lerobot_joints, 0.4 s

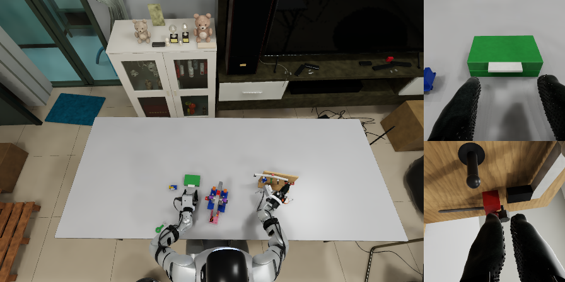R joints -22 -38 43 31 8 46 -55, 363 -353 98, 73 -67 7, -15 -5 99, 9. L joints -27 43 -77 15 -65 -25 37, 361 148 35, 96 -7 -26, -7 -100 0, 47. Camera 28 42 1169, 49 -1 -87, -1 -100 0
{"right_j1.pos": -22.2, "right_j2.pos": -37.6, "right_j3.pos": 42.9, "right_j4.pos": 30.8, "right_j5.pos": 8.0, "right_j6.pos": 45.9, "right_j7.pos": -55.2, "right_grip.pos": 12, "left_j1.pos": -27.2, "left_j2.pos": 43.3, "left_j3.pos": -77.2, "left_j4.pos": 15.0, "left_j5.pos": -64.6, "left_j6.pos": -24.9, "left_j7.pos": 37.0, "left_grip.pos": 61}

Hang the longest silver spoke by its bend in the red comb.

{"right_j1.pos": -22.2, "right_j2.pos": -36.5, "right_j3.pos": 43.1, "right_j4.pos": 33.5, "right_j5.pos": 7.7, "right_j6.pos": 43.8, "right_j7.pos": -55.6, "right_grip.pos": 0, "left_j1.pos": -27.2, "left_j2.pos": 43.3, "left_j3.pos": -77.2, "left_j4.pos": 15.0, "left_j5.pos": -64.6, "left_j6.pos": -24.9, "left_j7.pos": 37.0, "left_grip.pos": 62}
